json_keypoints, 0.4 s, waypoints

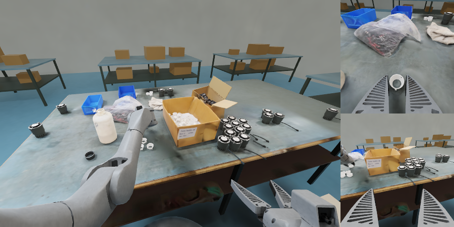R 157 -248 144, 92 2 -38, 1 -100 -3, 119. L 640 236 26, 68 34 -65, 45 -89 0, 46. Base. Camera -116 25 570, 86 0 -50, 0 -100 1
{"right": {"points": [46.4, -250.5, 189.7, 156.3, -178.3, 145.9, 158.0, -317.0, 141.4]}, "left": {"points": [558.5, 195.4, 104.3, 654.9, 206.7, 26.5, 625.6, 265.4, 26.4]}, "base": [0.0, 0.0, 0.000]}

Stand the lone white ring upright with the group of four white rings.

{"right": {"points": [46.1, -250.5, 189.6, 155.9, -178.2, 145.6, 157.6, -317.0, 141.0]}, "left": {"points": [558.8, 196.6, 104.3, 651.8, 216.2, 27.3, 630.4, 259.1, 27.2]}, "base": [-0.4, 0.4, 0.001]}
